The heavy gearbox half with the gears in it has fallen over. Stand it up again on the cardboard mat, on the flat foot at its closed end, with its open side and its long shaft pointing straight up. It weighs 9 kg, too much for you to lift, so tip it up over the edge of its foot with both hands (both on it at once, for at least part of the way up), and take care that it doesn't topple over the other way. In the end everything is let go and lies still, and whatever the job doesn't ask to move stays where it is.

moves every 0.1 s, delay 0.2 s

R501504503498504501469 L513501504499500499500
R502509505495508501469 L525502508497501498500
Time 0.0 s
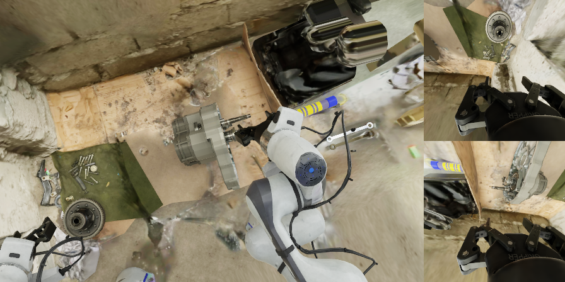C583 R535732297479586547410503456088e587693154 L373735218477587544409498458088e450693088

R503514508493513502470 L539503512496501497500
R503517510491515502488 L550504515495501496500
R503517512491516502500 L553503516495501495500
R502516513491517503500 L554502515495501495500
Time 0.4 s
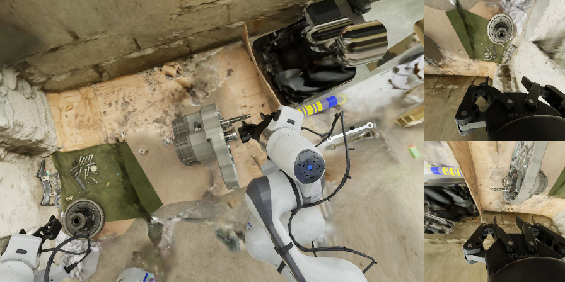C583 R536734297481587545408500462057e585692155 L378736220478588542409497459088e450693088

R501513515491517503500 L553501515495501494500
R500511515491517504500 L552500515495501494500
R500511516491517504500 L551500517494501494500
R499512516491517504500 L552500518494500494500
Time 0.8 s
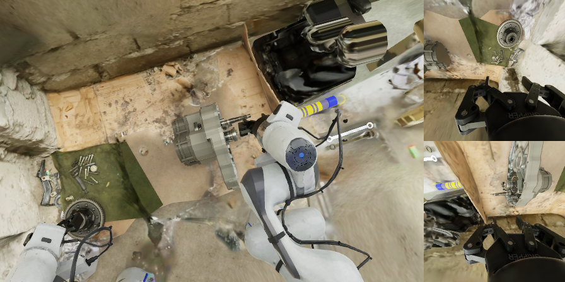C583 R538741299487591539402495479057e580686159 L394739224482591538408497462088e448693088

R499512515491517503500 L552501518493500494500
R499513515491517503500 L552502519493500494500
R499513515491517503500 L553502519493501493500
R499513514491517504500 L552502518493501493500
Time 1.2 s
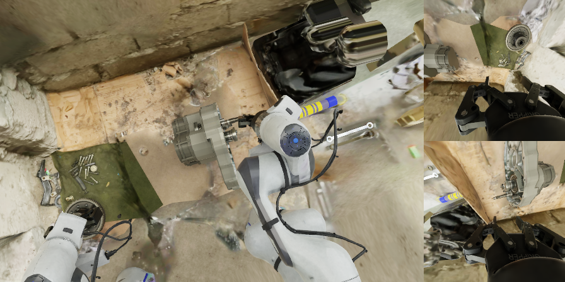C583 R538746302490594533401491495057e575681164 L408740228485593534407498463088e445690089

R499513514491517504500 L553502518493501493500
R499513514491517504500 L554503518493500494500
R499513513491517503500 L554503517493500494500
R499513513491517503500 L554503517492500494500
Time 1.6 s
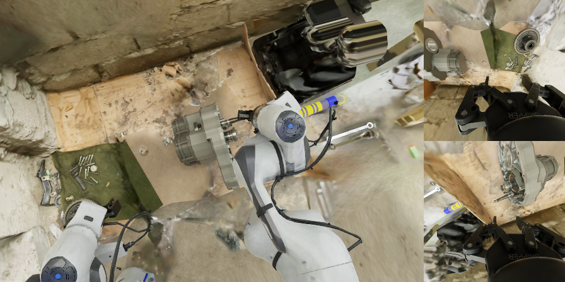C583 R539751305492596526401489512057e570676171 L421742233489595530406500465088e443685094

R498513512490517503500 L555504517492501494500
R498513511490517504500 L554504517492501493500
R498514511490517504500 L555504517492500493500
R498514510490517504500 L555505517492500493500
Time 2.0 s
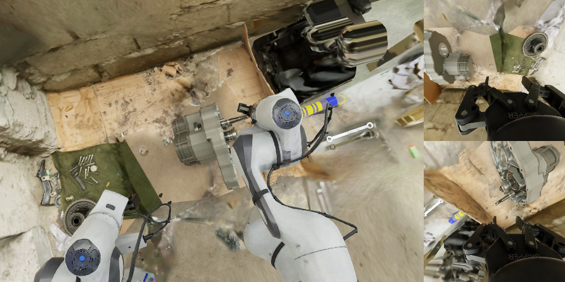C583 R540756307493598521404488526057e567673177 L434743236492596526406501467088e442681099

R498514510490517504500 L555505516492500494500
R497514509489517503500 L555505516492500494500
R497514509489517503500 L556506516492500494500
R497514509489517504500 L555506515492500493500
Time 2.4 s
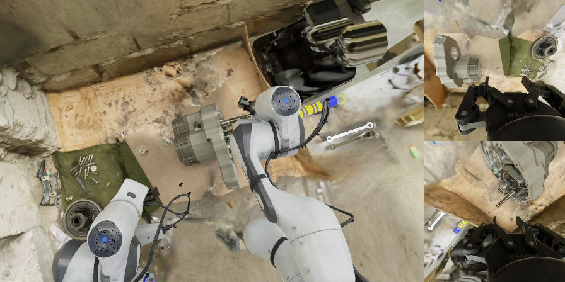C583 R540762309493599513411488544057e564669185 L449746241496598520405503468088e440675108

R496515509490517504500 L555507515492501493500
R497515508490517504500 L555507515492501493500
R497515508490517504500 L555507515492500494500
R496515507489517504500 L556508516492500494500
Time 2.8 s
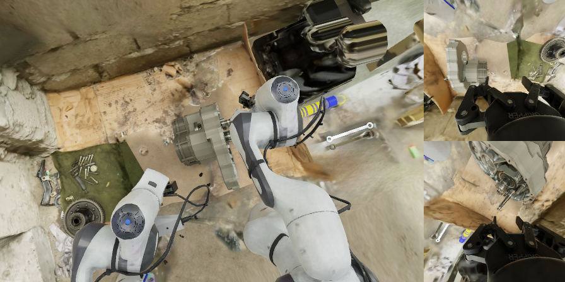C583 R540767311491599505420490559057e563667193 L463749245500599515405504470088e440671118

R496515507489517504500 L556509516492500493500
R495515507489516503500 L555510516492500493500
R495515507490517503500 L554511517492500493500
R494515507490517504500 L555512518492500494500
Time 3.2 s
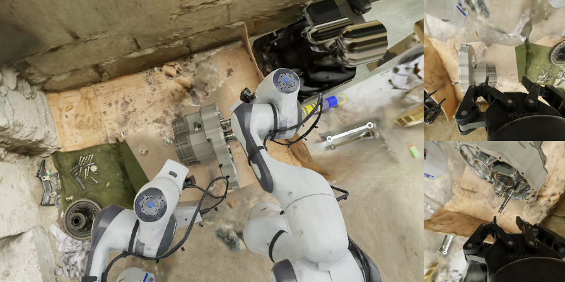C583 R540773312489599498430494571057e561666201 L477752248503600509404506472088e439668129

R494515506490517504500 L554512518493500494500
R495515505489517504500 L552514519494500495500
R495516505489517504500 L550516521494500496500
R494515505490517504500 L547517521494500496500
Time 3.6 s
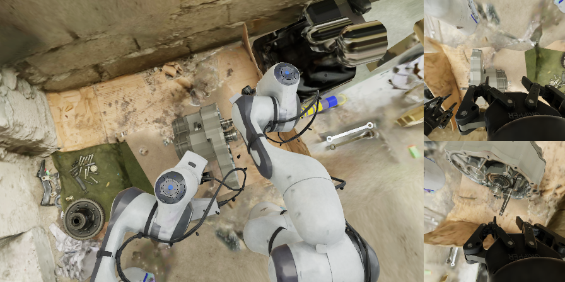C583 R540778313485598491442499582057e561665208 L492756250509600502404509473088e437667142

R494516504490517504500 L546521520494500496500
R494515503490517504500 L545524520494501496500
R494514503490516504500 L542524518495501497500
R495509503492512503500 L535519515496500497500
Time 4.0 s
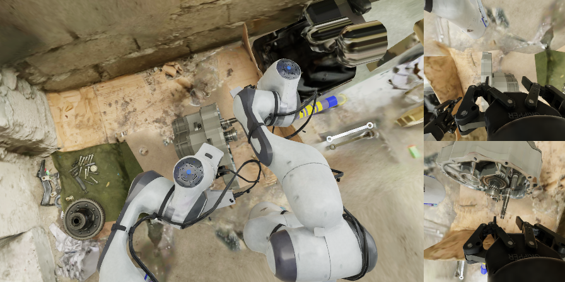C583 R539784313480597485456505590057e560666215 L503762254513599496404511474088e436667156

R495507503493510503500 L529517512497500498500
R495505503494509503500 L523516510498500498500
R495504502494509503500 L519514509
R496503502495508502500 L516513508499499499500
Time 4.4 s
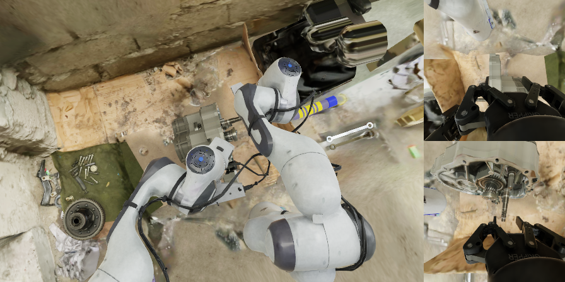C583 R538788313477596482465510593057e560666220 L511769256516598491404513475088e434670168

R497502502496507502500 L514510507
R497501502496506502500 L513508507
R497500502496506502500 L511507507500499500500
R497500502496506502500 L510508506
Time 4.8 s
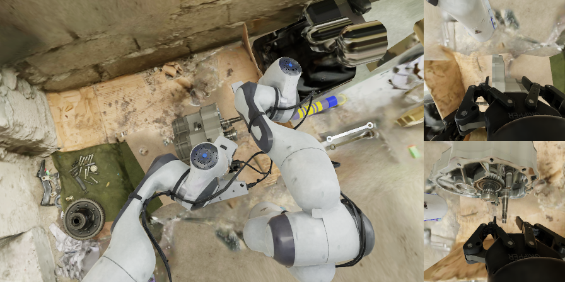C583 R538790313476595480470512594057e560666222 L514773256517598490404514475088e434671172

R496500503497506503500 L509508506500499500500
R496500503497505503500 L508508506
R497499503497504502500 L507506506
R498498503498503502500 L506503506
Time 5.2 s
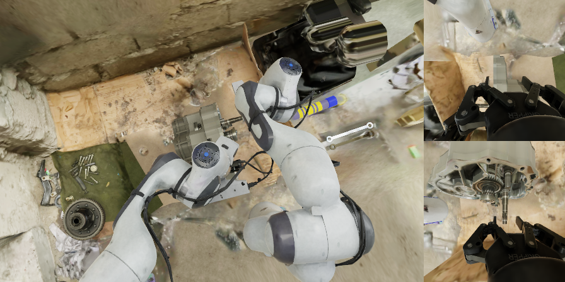C583 R537791312474594479473514595057e560666223 L515775256518598489404514475088e434672174

R498497503498503502500 L505501506
R498497503498503502500 L505500506
R498497503498503502500 L505500507
R498497503 L505500507
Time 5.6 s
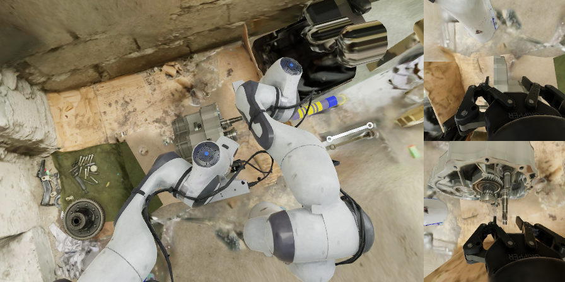C583 R537791312473594479474514596057e560667223 L516776256518598488404515475088e434672175

R498498502 L505500505
L504500504
L502501503
L500500502
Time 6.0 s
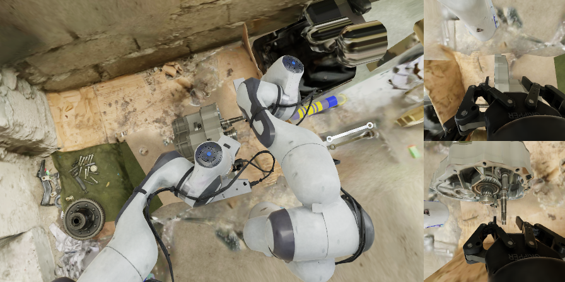C583 R537790313472593478476515596057e560667224 L517776257517598490404514474088e434673176

hold
hold
hold
L499499498
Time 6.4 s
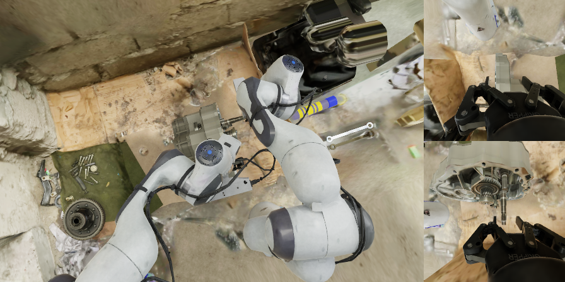C583 R537790313472593478476516596057e560667225 L517776258518598489405514474088e434673177

L499499498
L498499499
L498499499
L498499499
R500510498 L502509499
R500518496 L505517498
R500519496 L506519498
R498523496 L507524498
R497523498 L506525498
R496522498 L505523498499500500500
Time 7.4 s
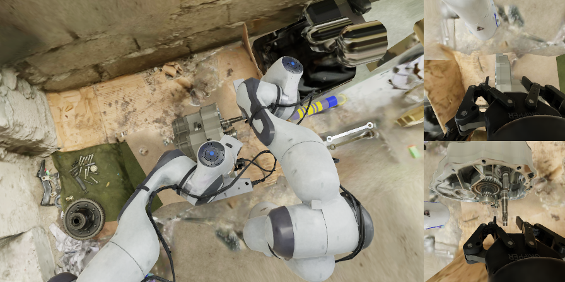C583 R537793312471593476477517596057e560667226 L518779258517598490404514474088e434674179

R495520498503498499500 L504521498
R495518498503498500500 L503518498
R496515499503498500500 L503515499
R497513499503498500500 L502514499
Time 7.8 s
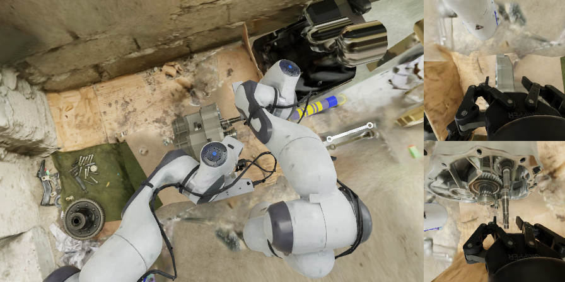C583 R536798311471593476478518596057e560667228 L519784257516598489404513475088e435675181

R497513499503498500500 L502514498
R497514499503498500500 L502514498
R497512499503498500500 L502512498
R498510499503498500500 L501509498
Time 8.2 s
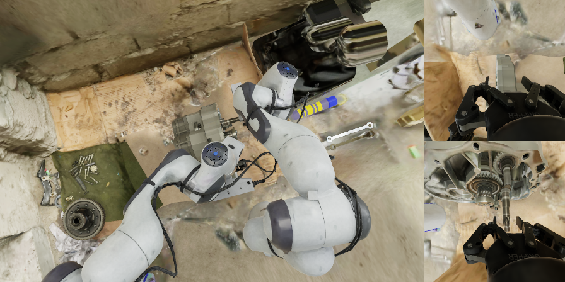C583 R535800311471593477478517596057e559668229 L520787257516598489404513475088e435676183

R498507500503498500500 L500507499
R499506500503498500500 L500505499
R499505500503498500500 L500505499
R499505500503498500500 L500505499
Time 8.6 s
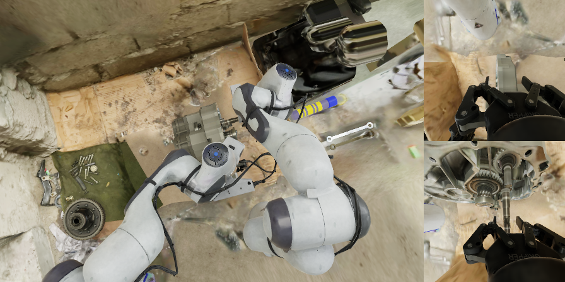C583 R535802311471593477478518596057e559668230 L520788257517598488404513475088e435677184

R499505499 L500504499
R499503499 L500503499
hold
hold
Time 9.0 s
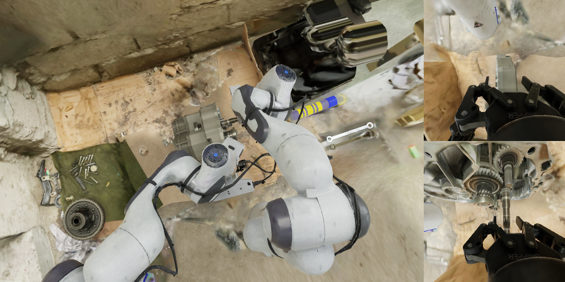C583 R534803311472593478477515596057e559668230 L520789257517598489404513474088e435677184

hold
hold
R500499500500500500460 L500500500500501499460
R500499500500500500460 L500500500500501499460
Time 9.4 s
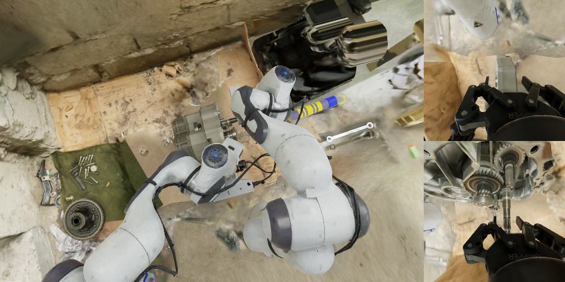C583 R534803310472594478476515596057e559668230 L520789257517598489404513474088e435677184

R500499500500500500460 L500500500500501500460
R500499500500500500461 L500500500500501500460
R500499500500500500478 L500500500500501500460
R501498500500500500481 L503499500500500499460
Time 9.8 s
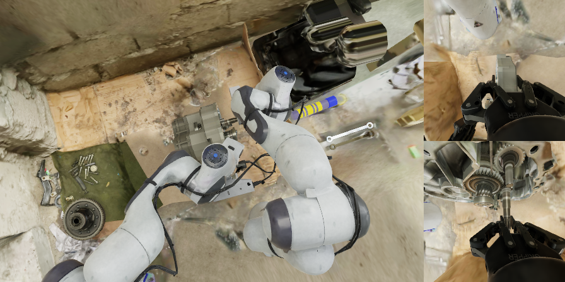C583 R534803310472593478476515596018e559668230 L519790257516598489404513474049e435677184

R501498500500500500481 L503499500500500499460
R501498500500500500481 L503499500500500499460
L503499500
L503499500
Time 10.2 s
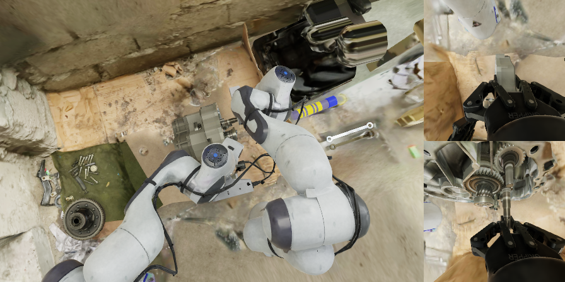C583 R534803310472593478476515596018e559668230 L519790257516598489404513474049e435677184

L503499500
L503499500
L503499500
L503499500
L503499500
L503499500
L503499500
L503499500
L503499500
L503499500
L503499500
L503499500
L503499500
L503499500
L503499500
R498493500501500498490 L498496499501500496490
R495488501501500495490 L494493498501500494490
R492482500502500492490 L489490497502500491490
R489476499503500490490 L485487496503500490490
R485469498503501488490 L479484494504500489490
R480463498504502488490 L473480494505500490490
R475457498505502487490 L468476494505499489490
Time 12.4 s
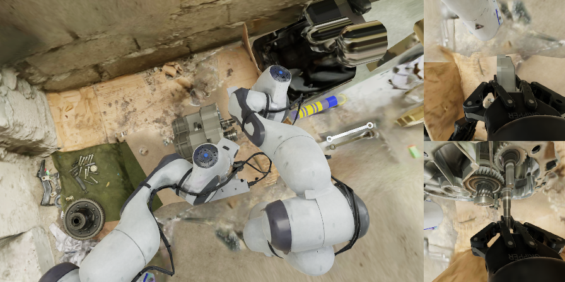C583 R534802310479595478476517596018e558668228 L519789256526596489406523475050e433675181

R471454499506502487490 L463472496506498490490
R466452500507501486490 L457468498507497489490
R462450502508501485490 L452464501508496490490
R458450503509501485490 L447462502509495489490
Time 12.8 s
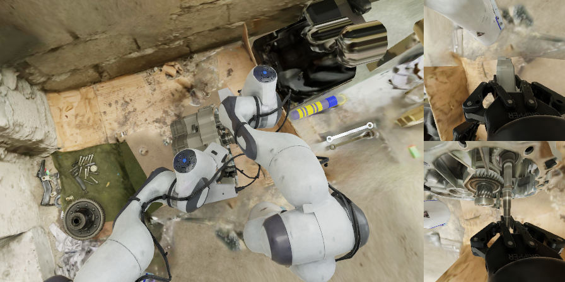C583 R532795307493597479479519596019e557666222 L517789252541591488410538478052e432672174

R454450502509501484490 L444464501509495489490
R450451501509501484490 L441467501508496488490
R448453500508500484490 L439469500508496487490
R445456500508500484490 L437473500508497486490
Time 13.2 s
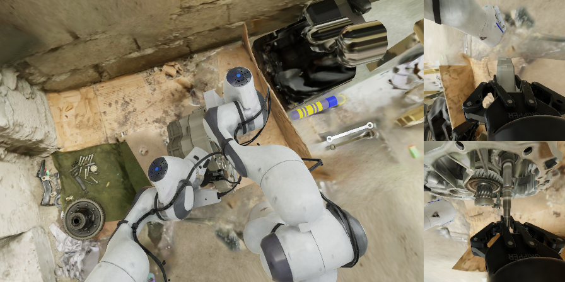C583 R526786306510598484482518597019e556666215 L510784250555583493418552478052e433668163

R442458499508500484490 L436476499508496486490
R440461499508499484490 L435479499508496486490
R439464499507499484490 L434482500508495486490
R437467499506499485490 L435485500507495486490
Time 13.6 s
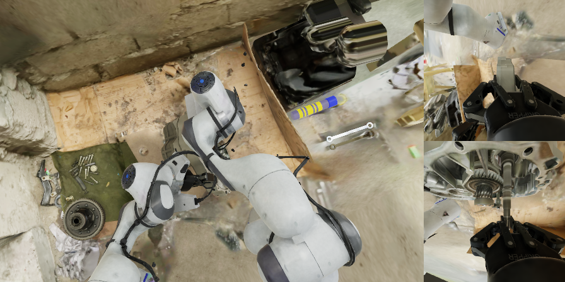C583 R517776303528595489486515598019e553666214 L501780248568573495428566481051e434667154

R436470500505499485490 L436488501507494486490
R436474500505499487490 L437492501507494487490
R436478500504499489490 L439495501507494487490
R436482500503499492490 L441498502507494488490
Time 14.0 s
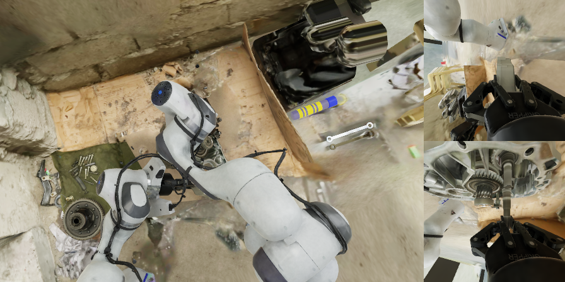C583 R505768300544590495488512599019e549667217 L489777245579561497439578484050e433666151

R437485501503499494490 L443501502507494489490
R438489501503500496490 L445504502507494489490
R440492501502500497490 L448506502506494489490
R442496502502500498490 L452508502506495488490
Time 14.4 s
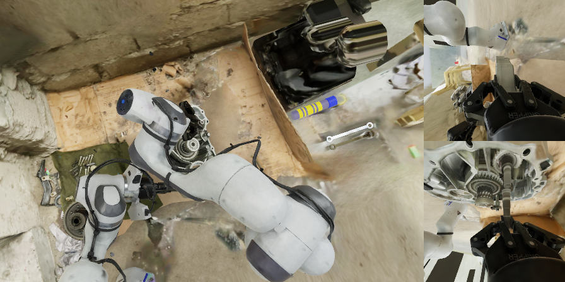C583 R491762297550586498489509599019e544669224 L477776243586551500449585487049e430666151

R446498502502500498490 L457509501505496488490
R450501503502501497490 L461510501505497489490
R453503503502501497490 L464510501504498490490
R457505503502501497490 L467511501504499491490
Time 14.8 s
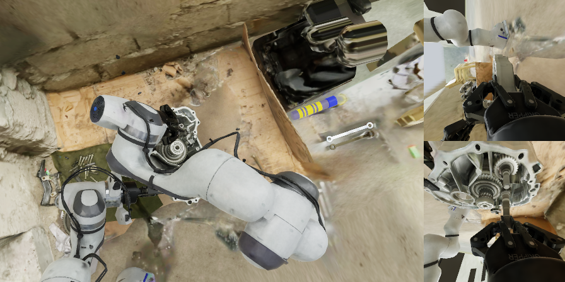C583 R476760294551586500490506599018e539672231 L465779241592540506461591489050e425666156

R460506503502501497490 L470510501505501491490
R466506504502501496490 L475509501505502491490
R472507506502501495490 L479507501505503491490
R479506508502501494490 L484503502506503491490
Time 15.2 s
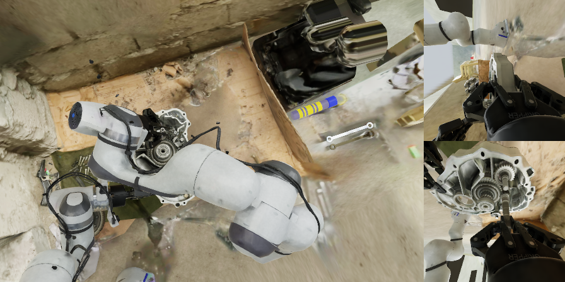C583 R462760291549587501490504599018e532676237 L456784240594533509468594489051e418668163

R484505508501501494490 L488501502506504491490
R495503509501501493490 L495496502506504492490
R500502509501501493490 L497494502506505493490
R504500509502502492490e484511504 L499492502507505493490
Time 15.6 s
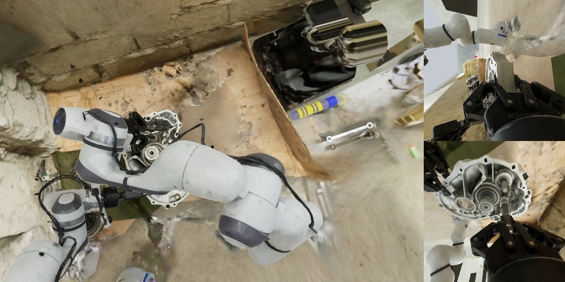C583 R452763289548588502490503599018e527680240 L449789239596527511474596489051e411670169

R507499508502502492490e486509502 L501490501507505494490
R508498508502502492490 L502490501507505494490
R505499508501502493490 L500492501508505494490
R502500507501502494490 L498493501508504493490
